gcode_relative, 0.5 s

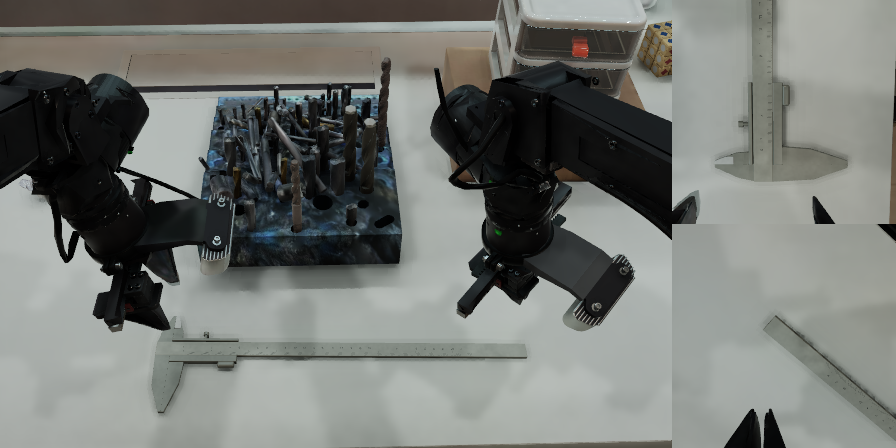R 319 -191 104, 3 -16 -99, -69 71 -13, 5. L 329 157 102, -2 -28 -96, -100 4 1, 56. Camera -124 13 718, 66 -4 -75, -5 -100 1

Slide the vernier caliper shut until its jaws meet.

T1 G91 G1 X0.6 Y-0.4 Z-0.9 A-0.1 B0.0 C-0.1 S4.4
T2 G91 G1 X-0.3 Y0.0 Z-0.7 A0.0 B0.0 C0.0 S56.1
